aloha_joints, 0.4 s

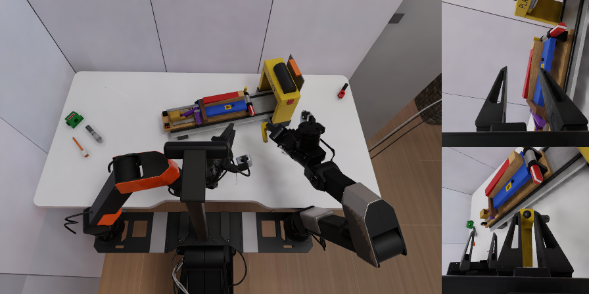R joints 19 65 -28 -15 8 52, 269 -212 174, 80 44 -41, -3 -65 -76, 15. L joints -75 122 -49 -82 49 84, 260 -92 169, 91 -41 3, -6 -22 -97, 36. Camera -178 -37 896, 46 -2 -89, -1 -100 2
[-1.311, 2.135, -0.855, -1.432, 0.854, 1.467, 0.37, 0.338, 1.130, -0.494, -0.259, 0.146, 0.907, 0.15]

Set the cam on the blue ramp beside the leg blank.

[-1.311, 2.136, -0.855, -1.432, 0.854, 1.467, 0.36, 0.439, 1.345, -0.386, -0.727, 0.142, 1.186, 0.00]
